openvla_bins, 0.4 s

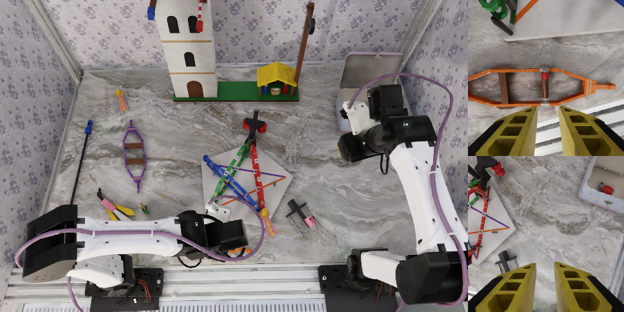R 288 -20 849, -10 10 99, 95 -27 13, 18. L -52 231 900, 11 25 96, 96 22 -17, 20. Camera 953, -2 -49 -87

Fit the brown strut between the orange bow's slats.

128 128 128 128 128 128 48 128 128 128 128 127 128 58
